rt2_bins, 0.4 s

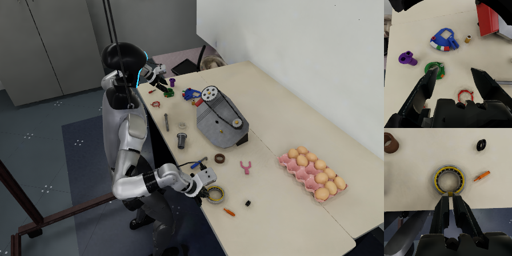R 189 -317 39, 62 3 -78, 3 -100 -2, 7. L 251 333 83, 69 -18 -70, -24 -97 1, 66. Camera -68 -805 863, 28 68 -67, 93 -38 0

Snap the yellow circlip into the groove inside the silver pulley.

0 128 128 124 128 117 128 255 128 128 128 128 128 128 49
